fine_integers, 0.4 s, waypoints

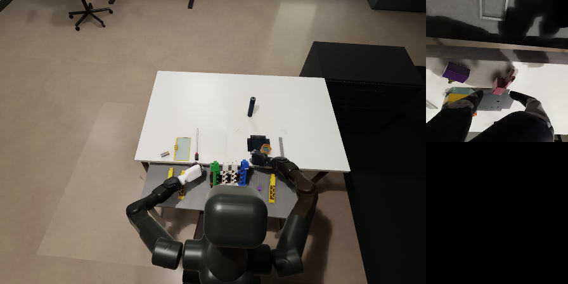R 585 -180 30, 57 2 -82, -6 100 -2, 36, tips -10 82 174, -11 136 187, -17 88 124, -37 96 123, -56 103 119. L 519 174 24, 91 1 -41, 6 -99 12, 34, tips -10 93 166, -12 152 169, 6 108 114, 22 106 114, 43 109 112. Camera -90 49 1281, 53 3 -85, 6 -100 1
58546,-18015,3032,-852,25314,-25,3586,-971,8204,17403,-1054,13574,18674,-1684,8844,12435,-3673,9636,12332,-5609,10289,11944,51909,17445,2374,25778,1829,16624,3410,-1044,9260,16575,-1201,15175,16904,614,10847,11382,2244,10630,11375,4280,10865,11247

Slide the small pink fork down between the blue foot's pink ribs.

58564,-18045,3006,-821,25345,29,3395,-971,8196,17405,-1054,13582,18675,-1684,8844,12435,-3672,9637,12327,-5608,10289,11944,54004,17704,2198,26046,1008,17293,4000,-1044,9260,16575,-1197,15086,16894,614,10847,11382,2244,10630,11374,4280,10865,11247
